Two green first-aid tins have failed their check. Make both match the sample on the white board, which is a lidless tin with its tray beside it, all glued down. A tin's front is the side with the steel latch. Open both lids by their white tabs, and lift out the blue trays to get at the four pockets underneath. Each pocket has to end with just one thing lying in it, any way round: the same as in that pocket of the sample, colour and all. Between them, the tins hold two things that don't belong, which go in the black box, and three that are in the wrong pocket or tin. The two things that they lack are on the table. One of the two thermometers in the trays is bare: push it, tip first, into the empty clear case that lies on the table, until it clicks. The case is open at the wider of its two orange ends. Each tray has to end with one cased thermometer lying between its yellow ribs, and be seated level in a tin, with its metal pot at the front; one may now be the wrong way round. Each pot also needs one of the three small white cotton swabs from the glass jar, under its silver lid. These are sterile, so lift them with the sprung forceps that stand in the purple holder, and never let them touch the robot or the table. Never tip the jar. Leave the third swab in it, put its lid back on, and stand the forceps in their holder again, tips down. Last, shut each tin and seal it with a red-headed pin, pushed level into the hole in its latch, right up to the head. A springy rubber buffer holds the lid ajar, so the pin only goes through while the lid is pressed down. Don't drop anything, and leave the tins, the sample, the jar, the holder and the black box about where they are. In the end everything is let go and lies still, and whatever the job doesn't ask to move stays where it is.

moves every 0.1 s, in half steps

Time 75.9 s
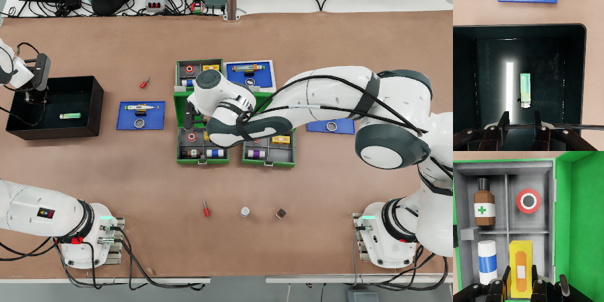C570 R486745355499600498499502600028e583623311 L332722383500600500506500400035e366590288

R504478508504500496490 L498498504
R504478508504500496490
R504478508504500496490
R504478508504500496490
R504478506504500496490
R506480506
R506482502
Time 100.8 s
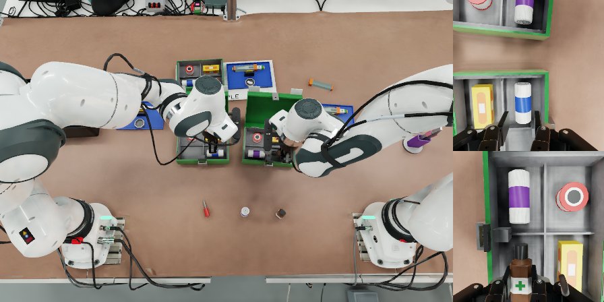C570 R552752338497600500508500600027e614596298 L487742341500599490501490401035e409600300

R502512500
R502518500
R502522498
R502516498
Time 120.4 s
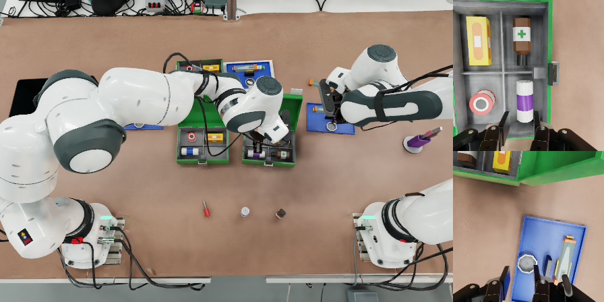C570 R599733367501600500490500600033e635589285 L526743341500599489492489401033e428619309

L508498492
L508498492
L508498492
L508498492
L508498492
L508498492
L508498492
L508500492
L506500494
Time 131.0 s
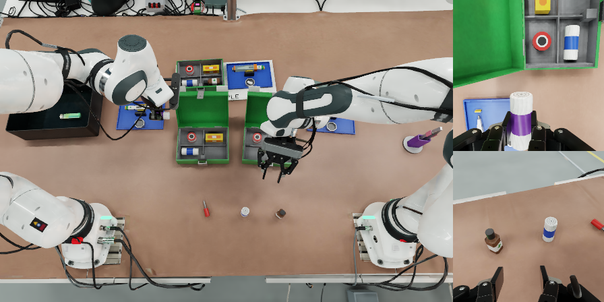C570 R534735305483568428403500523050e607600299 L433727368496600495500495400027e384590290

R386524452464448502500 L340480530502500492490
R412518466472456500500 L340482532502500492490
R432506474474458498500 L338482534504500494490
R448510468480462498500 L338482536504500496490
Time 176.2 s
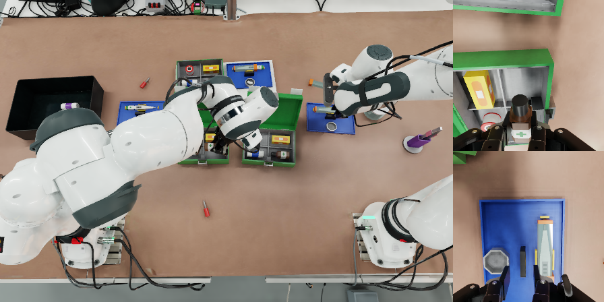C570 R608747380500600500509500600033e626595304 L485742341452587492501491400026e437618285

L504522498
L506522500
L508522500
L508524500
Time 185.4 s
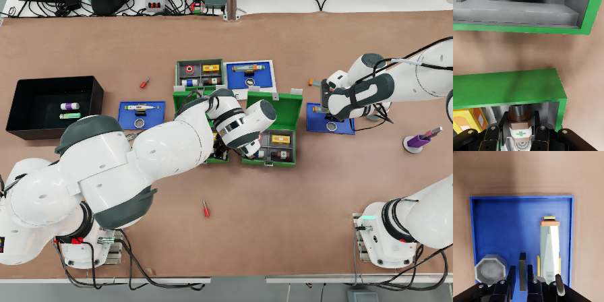C570 R608756380500600500509500600018e622599310 L484757342450586494499493400033e443626285

R498500506500502500481
R500500504500500500481
R500502502500500500491
R500502502500500500491
R500502502500500500491
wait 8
R500478502 L508486504
R500454502 L516472506
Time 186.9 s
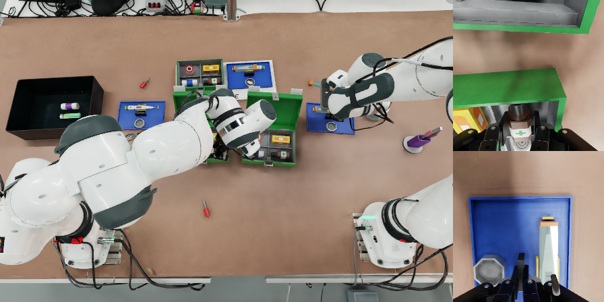C570 R608756380500600500509500600008e622599310 L484756342450586494499493400033e443626285

R500426500 L522458508
R500400494 L528448510
R488374450 L534436516
R474358408 L538428522
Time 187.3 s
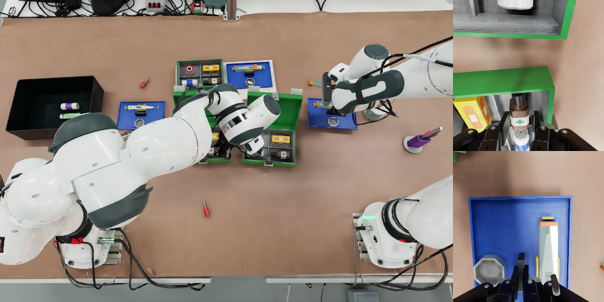C570 R607747382501600500508500600008e626596304 L488749341452587493499491400033e441623285

R460354366 L504422532504500500500
R454358336 L468420540504500494500
R448362328 L410430546506500488500
R446366332 L362438544506502484500
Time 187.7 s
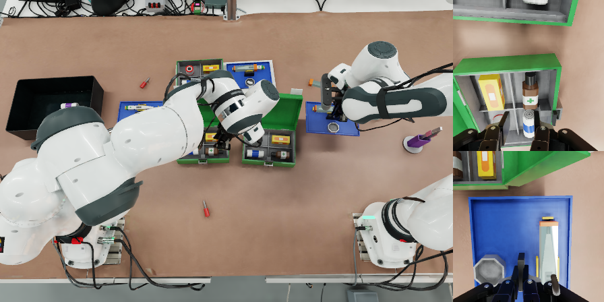C570 R599732368500600499509501600008e637589286 L488740346455589493500492400033e437618286

R428404344 L332446540506502480500e350368510
R414444358 L320450530504502478500e328370516
R392494384 L324452530504502474500
R376530404 L332450536502502472500
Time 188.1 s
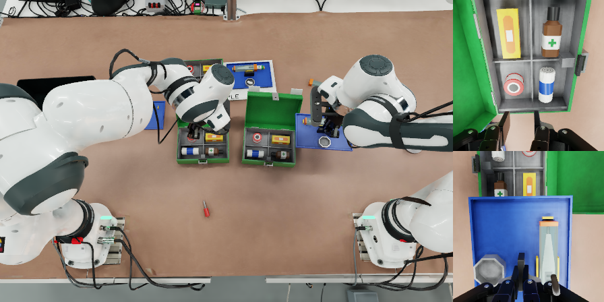C570 R583721347499600500507500600008e646589271 L460733355465594495501495400033e415600288

R360548436 L340450546504502470500
R350558464 L346450554504502470500
R342560496 L354476566504502470500
R334558520496504498491 L362500574504500470500
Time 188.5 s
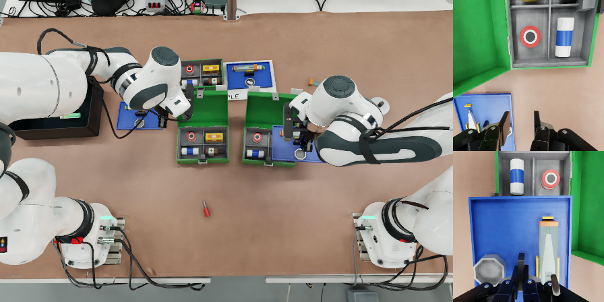C570 R562728340499600501506499600008e634589279 L437729363479598495501495400033e391592291

R358558532496506498491 L366524586506500472500
R386560536496506498491 L370538598508500476500
R432548528498506498491 L376544604510500478500
R466532518 L384548608508500480500
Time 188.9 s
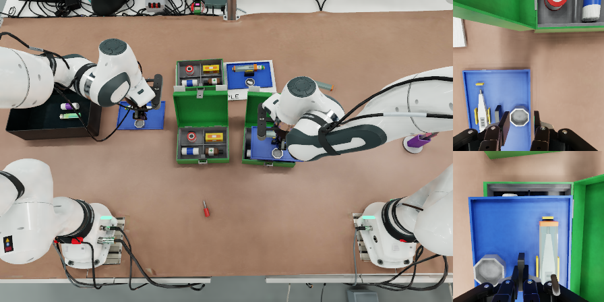C570 R546738345499600499506502600008e617594292 L417735374497600496500496400033e384591294

R486512508 L406556596508500490500
R496496502 L428564582508500498500
R500486502502506500491 L460558562508500506500
R500484500504506500491 L484550548506502510500
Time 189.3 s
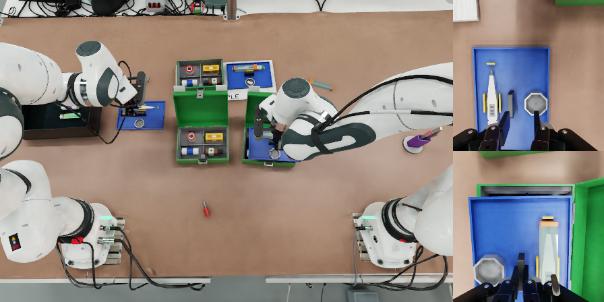C570 R544741345500600498506502600008e614595295 L407743380504600498501498400033e391594299

R500484500504506500491 L496534542504502510500
R502484500 L500520542504502508500
R502484500 L498510542504502504500
R502484500 L496502540e516512520
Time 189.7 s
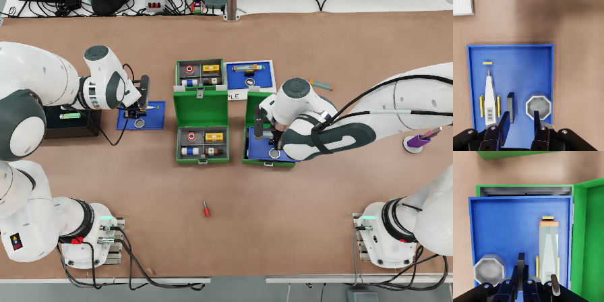C570 R544741346499600498507502600008e614595295 L407747381501600498501498400033e397596301

R502484500 L496500538
R502484500 L496498536
R502484500 L498496534
R502484500 L498496534
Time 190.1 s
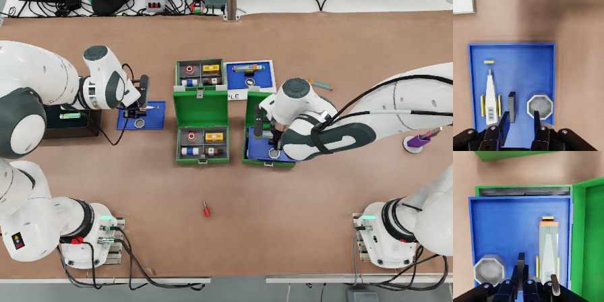C570 R544741346499600498509502600008e614595295 L406748381501600498501498400033e397596302

R504486500 L500496532
R506486500 L500496532
R508488500 L498496532
R510490500 L498496534
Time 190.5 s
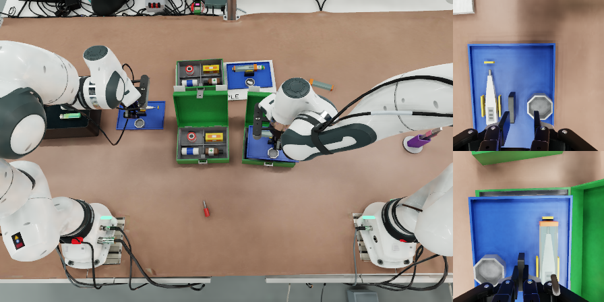C570 R543740346499600499510501600008e614595294 L406748381501600498501498400033e397596302

R510492500 L498496534
R512494498 L498496534
R510494498 L498496532
R510496496 L498496532
R512496496 L498498528
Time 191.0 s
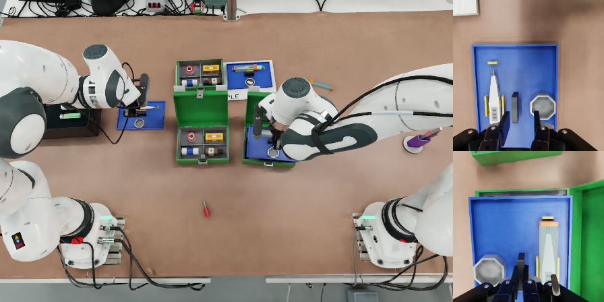C570 R543739346499600499510501600008e614595294 L407747382502600499501499400033e397596302

R512496496 L498500524
R512496498 L498502522
R512496498 L496502518
R512496498 L496502514
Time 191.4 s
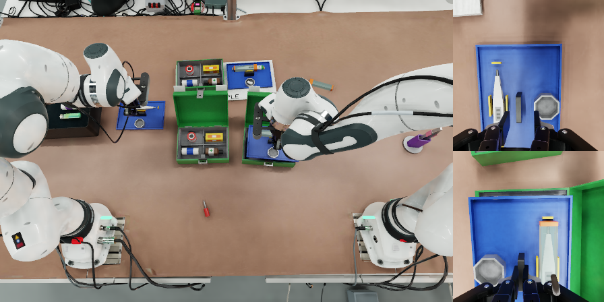C570 R543739346499600499510501600008e614595294 L407747384501600500500500400033e397597303

R512496496 L496502512
R512496496 L498500512
R510496496 L498500512
R510496496 L498500512
R510498494 L498500512
R510498494 L498500512
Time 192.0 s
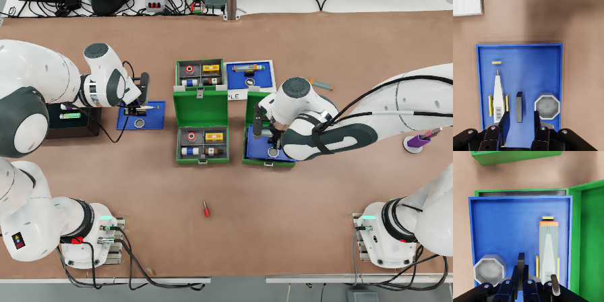C570 R543739346499600500509500600008e614595294 L407747384501600500500500400033e398597303

R510498494 L498502512
R512498496 L498502508
R512498496 L498502504
R512498494
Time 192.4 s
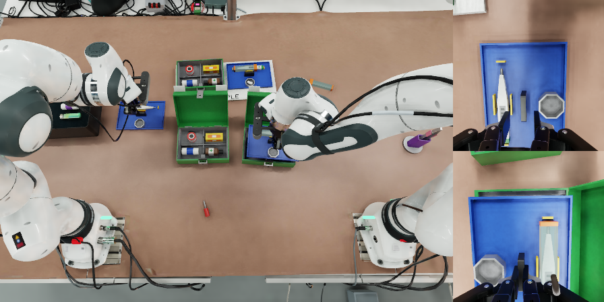C570 R543739346499600500509500600009e614595294 L406747385500600500500500400033e399597303

R510498494
R510498494
R510498494
R508498496
R506500496
R504500496
R502500498
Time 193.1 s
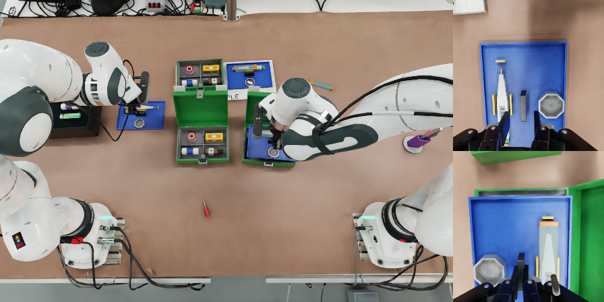C570 R543739346499600500509500600009e614595294 L406747385500600500500500400033e399597303

R500502498
R498502500
R494506502
R490508504
R484510508
R480512510
R478514512
R480514512
R482516510
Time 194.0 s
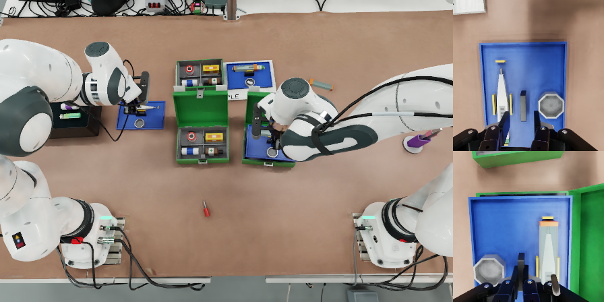C570 R542739346499600500509500600009e614595294 L406747385500600500500500400033e399597303

R484518510
R486518510
R486518510
R486518510
R486518510
R486518510
R488518508
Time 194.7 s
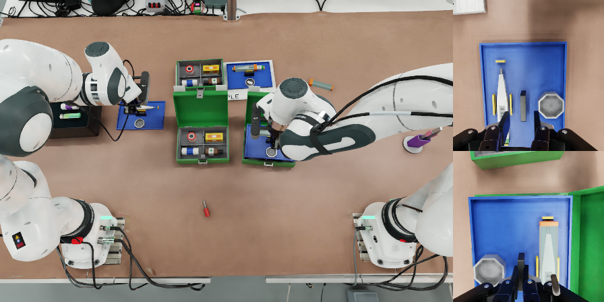C570 R541740347499600500509500600009e613595295 L406747385500600500500500400033e399597303

R490514506
R494508504
hold
hold
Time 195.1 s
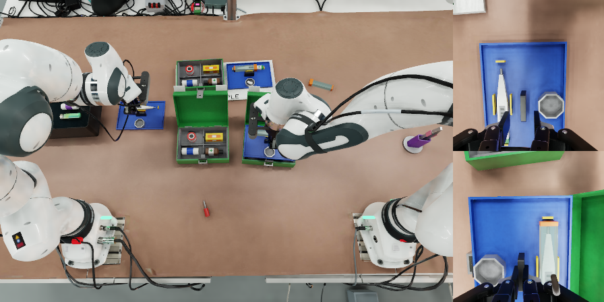C570 R540742347500600500509500600009e611597296 L406747385500600500500500400033e399597303

R502494498
R502496498
R504496498
R504502496498498500491
R504508496
R504510496
R504510496
R502508498
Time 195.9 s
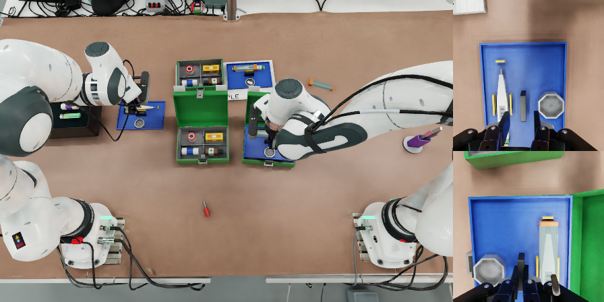C570 R540743347500600499509501600009e610597297 L406747385500600500500500400033e399597303

R500504498
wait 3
R498506500
R498512500
R498512500
R498510500
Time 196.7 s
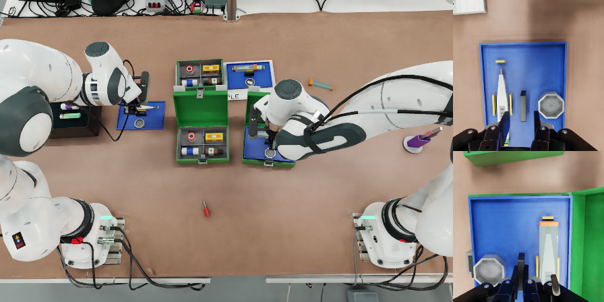C570 R541744347501600499509501600009e610597297 L406747385500600500500500400033e399597303

R496508502
R494504502
R494504502
R494502502
R494502502
R494502502
R494504502
R494504502
R494504502
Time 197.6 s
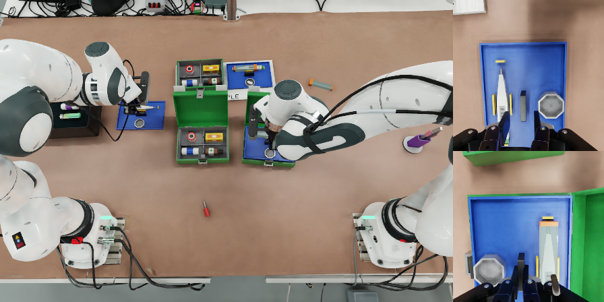C570 R541744347501600499509501600009e610597297 L406747385500600500500500400033e399597303

R496504500
R496502500
R496502500
R496502500
R496502500
R496502500
R496502500
hold
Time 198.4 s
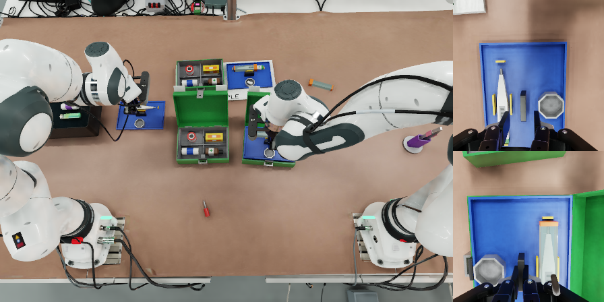C570 R540744347500600499508501600009e609598297 L406747385500600500500500400033e399597303

hold
hold
hold
hold
R500500498
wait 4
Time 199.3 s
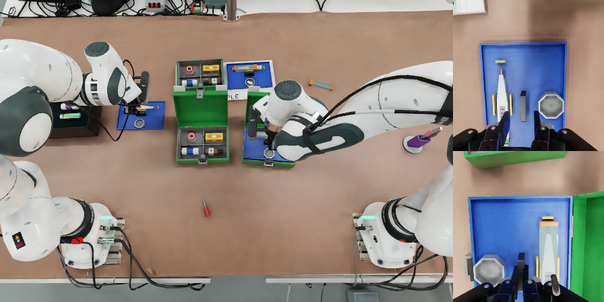C570 R540744347500600499508501600009e609598297 L406747385500600500500500400033e399597303

R502504498
R502508498
R502510498
R502512498
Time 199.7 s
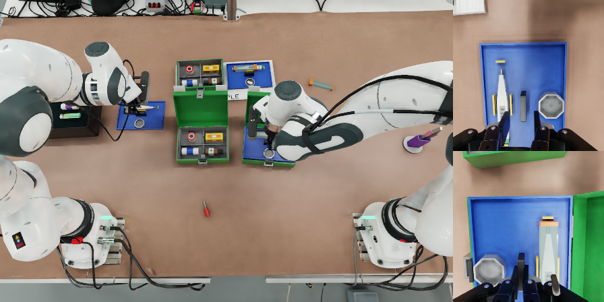C570 R540745347499600499508501600009e609598298 L406747385500600500500500400033e399597303

R504514498
R504516496
R506518496
R506522496
R506520498
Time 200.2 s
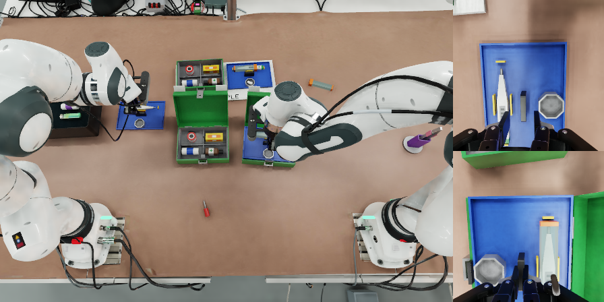C570 R539746347499600499508501600008e608598298 L406747385500600500500500400033e399597303

R506518498
R506516498
R506516498
R506516498
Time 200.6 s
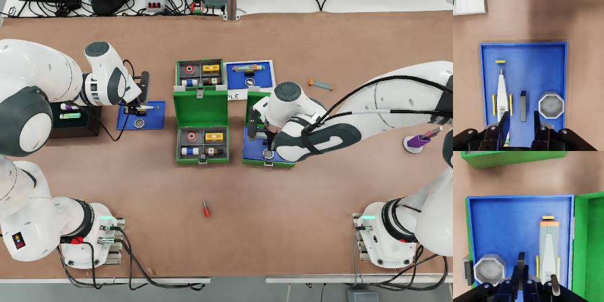C570 R539746347499600499508501600008e608598298 L406747385500600500500500400033e399597303

R506514498
R506512498
R506512498
R506512498
R506510498
R508508498
R508506498
R508504498
R508502498
R508496498
R508490498498500496491
R510484498
R510478498498500494491
R510478498498500494491
R500500500500500500491
hold
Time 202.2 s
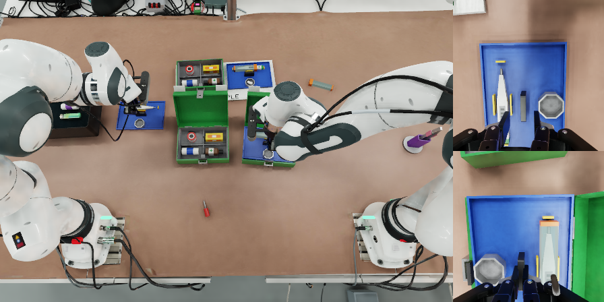C570 R539746347499600499508501600008e608598298 L406747385500600500500500400033e399597303

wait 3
R504494498500500498491
R508490498498500494491
R512486496498500492491
R512486496498500492491
R512486496498500492491
R512486496498500494491
R512486496498500494491
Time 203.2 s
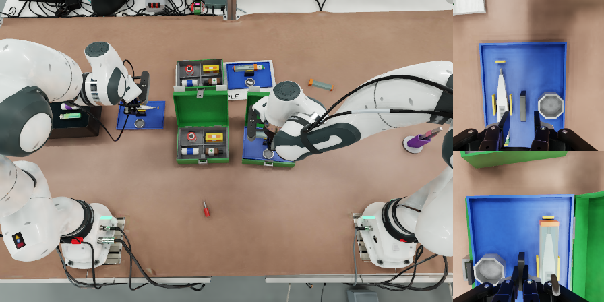C570 R539746347500600498508502600008e608599298 L406747385500600500500500400033e399597303

R510488498500500494491
R510488498
R510488498
R510488498
R512488498
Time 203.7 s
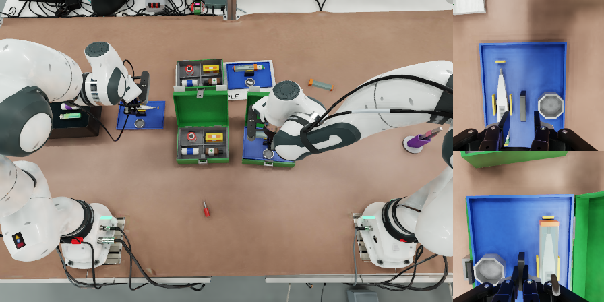C570 R539746347500600498508502600008e608599298 L406747385500600500500500400033e399597303

R514488498
R512488498
R512490498
R512490498
R512490498
R512490498
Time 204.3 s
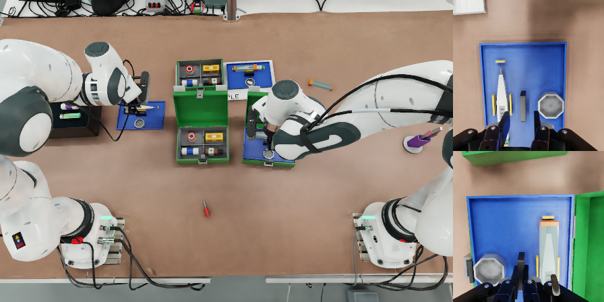C570 R540746347501600498508502600008e608598298 L406747385500600500500500400033e399597303

R512490498
R510490498
R506492500
R502496500
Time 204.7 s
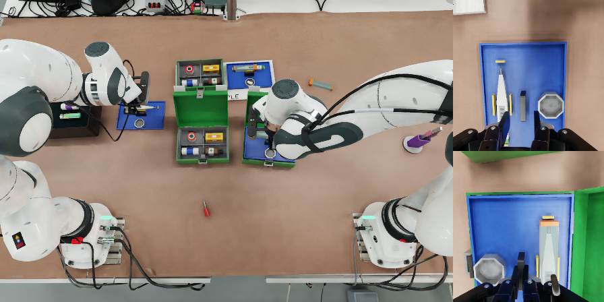C570 R541744347503600498508502600008e609598298 L406747385500600500500500400033e399597303

hold
hold
hold
hold
hold
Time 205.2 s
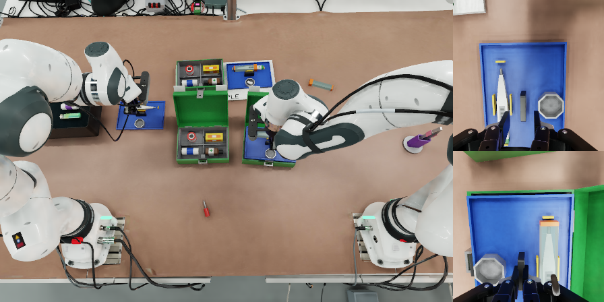C570 R541744347503600498509502600008e609598297 L406747385500600500500500400033e399597303

hold
R496502500
R494502500
R494502500
R496502500
R496502500
R496502500
R496502500
R496502500
R496502500
hold
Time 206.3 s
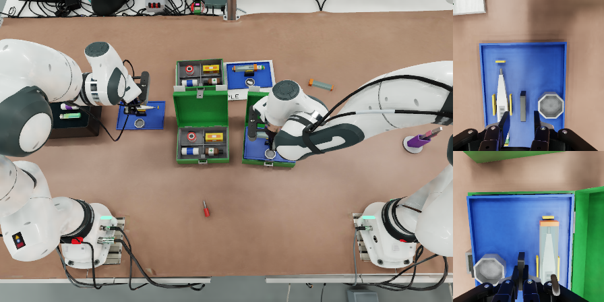C570 R541744346503600499508501600008e609598297 L406747385500600500500500400033e399597303

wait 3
R498506500
R498508502
R498512502
R498516502
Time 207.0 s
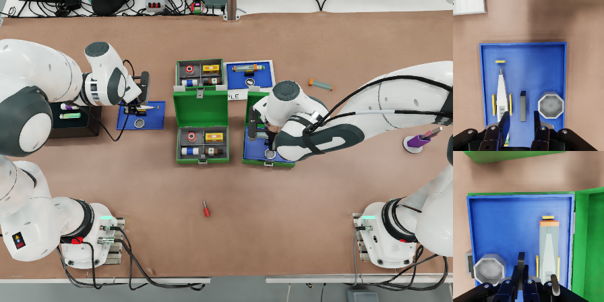C570 R541744346502600499508501600008e609598297 L406747385500600500500500400033e399597303

R498518502
R498522502
R498524502
R498528502
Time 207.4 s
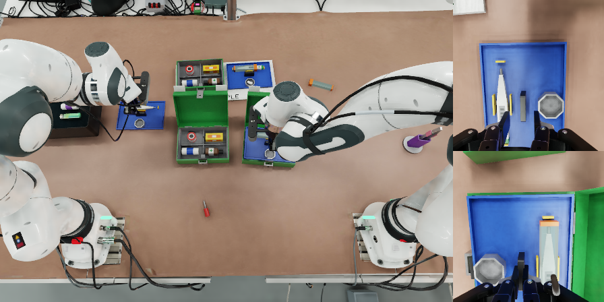C570 R541745346502600499508501600008e609598297 L406747385500600500500500400033e399597303

R498528502
R498526502
R498522502
R498520502
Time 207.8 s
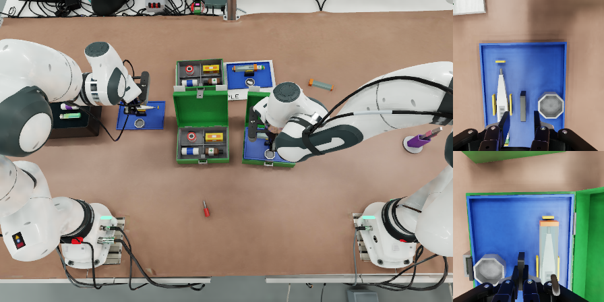C570 R541746347501600499508501600008e608598298 L406747385500600500500500400033e399597303

R498520502
R498518502
R498516502
R500500500500500500491
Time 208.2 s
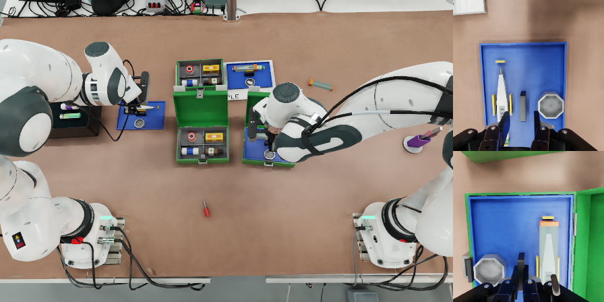C570 R541746347501600499508501600009e608598298 L406747385500600500500500400033e399597303

hold
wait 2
R500500500500500500514
R500500500500500500509
R500500500500500500509
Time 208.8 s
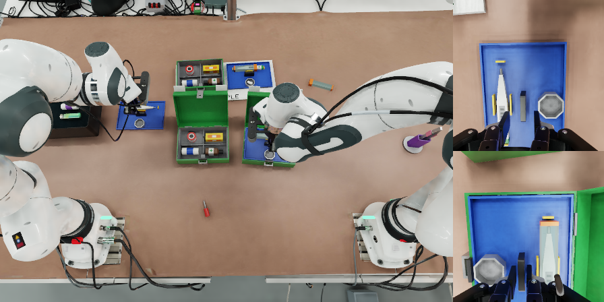C570 R541747346502600499508501600018e608598298 L406747385500600500500500400033e399597303

hold
R498496502
R496492502
R496492502
R498492502
R498492502
R498492502
